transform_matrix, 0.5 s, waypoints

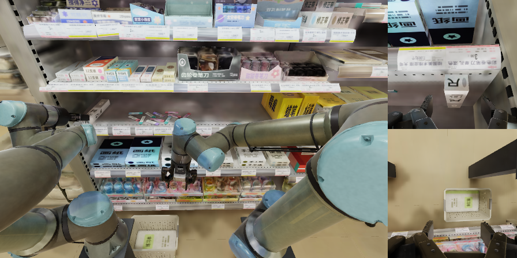R 159 44 672, 0 13 -99, 1 99 13, 69. L 379 486 879, 83 -6 -55, 7 100 0, 69. Camera -342 -7 1316, 82 -3 -57, -2 -100 1
right matrix: -1.000 0.008 0.001 0.159 0.009 0.991 0.131 0.044 0.000 0.131 -0.991 0.672; gripper: 0.069
left matrix: -0.548 0.068 0.834 0.379 0.034 0.998 -0.059 0.486 -0.836 -0.004 -0.549 0.879; gripper: 0.069

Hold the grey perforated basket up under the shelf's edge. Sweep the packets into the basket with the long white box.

right matrix: -0.998 0.001 0.069 0.243 0.010 0.992 0.128 0.111 -0.069 0.129 -0.989 0.530
left matrix: -0.546 0.068 0.835 0.379 0.033 0.998 -0.060 0.486 -0.837 -0.005 -0.547 0.879
